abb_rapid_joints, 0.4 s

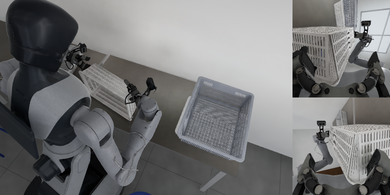R joints -91 -62 101 -127 10 28 71, 341 -122 306, 35 88 -30, 3 -34 -94, 121. L joints 97 -53 -106 -119 -22 14 -69, 342 185 306, 35 -88 -31, -4 -34 94, 121. Camera -165 -615 1215, 46 34 -82, 59 -81 0
T_ROB_R: MoveAbsJ [-90.9,-61.8,101.2,-127.1,9.6,27.7,71.1], vmax, fine, tool0;
T_ROB_R: g_MoveTo 120.6;
T_ROB_L: MoveAbsJ [97.2,-53.1,-105.7,-119.2,-22.2,13.7,-68.6], vmax, fine, tool0;
T_ROB_L: g_MoveTo 120.6;

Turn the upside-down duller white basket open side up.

T_ROB_R: MoveAbsJ [-90.4,-60.6,100.6,-127.3,11.6,28.1,70.3], vmax, fine, tool0;
T_ROB_L: MoveAbsJ [97.1,-53.2,-106.1,-119.9,-23.2,14.0,-69.0], vmax, fine, tool0;
